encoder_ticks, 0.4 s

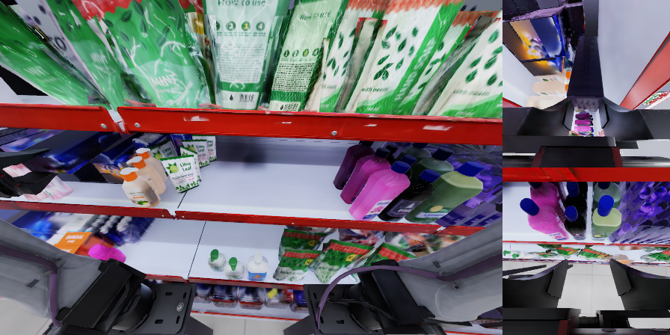R joints -94 94 87 -88 -56 -96, 103 -513 213, 83 0 -56, -1 -100 -1, 87. L joints 79 99 43 62 83 -90, 230 497 215, 100 -7 1, -2 -9 100, 45. Camera -55 4 417, 79 -1 -61, 0 -100 1
981,3120,3040,1048,1414,958,87,2941,3179,2535,2752,2990,1025,45

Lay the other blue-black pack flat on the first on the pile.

981,3120,3040,1048,1414,958,87,2929,3281,2624,2763,2980,971,0
